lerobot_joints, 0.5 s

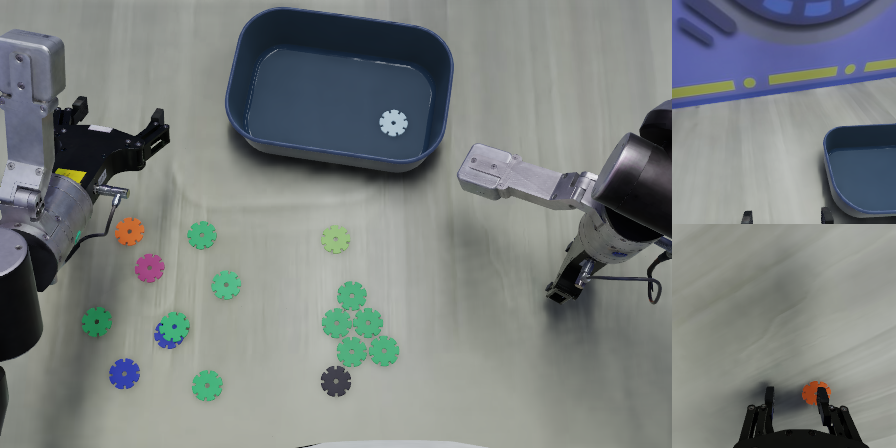R joints 106 52 -136 -109 79 54 7, 337 -242 35, 0 0 -100, 87 -50 0, 43. L joints 3 25 5 -126 -39 60 18, 462 216 156, 81 -14 -57, -17 -98 -1, 69. Camera 149 2 858, 28 0 -96, -1 -100 -1
{"right_j1.pos": 105.9, "right_j2.pos": 51.7, "right_j3.pos": -136.2, "right_j4.pos": -108.8, "right_j5.pos": 79.2, "right_j6.pos": 54.0, "right_j7.pos": 7.1, "right_grip.pos": 62, "left_j1.pos": 3.4, "left_j2.pos": 25.2, "left_j3.pos": 4.6, "left_j4.pos": -125.8, "left_j5.pos": -39.4, "left_j6.pos": 60.4, "left_j7.pos": 18.1, "left_grip.pos": 100}

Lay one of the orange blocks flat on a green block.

{"right_j1.pos": 104.2, "right_j2.pos": 54.3, "right_j3.pos": -134.7, "right_j4.pos": -106.2, "right_j5.pos": 72.3, "right_j6.pos": 54.0, "right_j7.pos": 12.7, "right_grip.pos": 63, "left_j1.pos": 3.4, "left_j2.pos": 25.2, "left_j3.pos": 4.6, "left_j4.pos": -125.8, "left_j5.pos": -39.4, "left_j6.pos": 60.4, "left_j7.pos": 18.1, "left_grip.pos": 100}
